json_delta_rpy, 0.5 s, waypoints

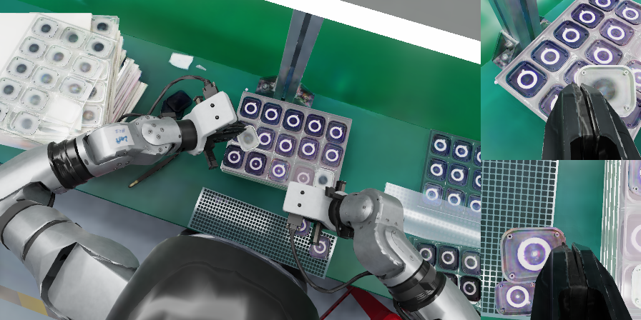R 198 -60 58, -10 41 -91, 98 18 -3, 2. L 275 102 113, 59 -57 -57, -69 -73 2, 1. Camera 102 20 720, 20 9 -98, 43 -90 0

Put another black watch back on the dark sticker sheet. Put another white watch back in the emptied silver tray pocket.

{"right": {"position": {"x": -3.8, "y": -3.9, "z": -0.5}, "rotation": {"roll": 0.4, "pitch": -1.1, "yaw": 0.2}, "grip": 0.00}, "left": {"position": {"x": 5.5, "y": -32.0, "z": -8.4}, "rotation": {"roll": 1.8, "pitch": 0.8, "yaw": -5.5}, "grip": 0.00}}
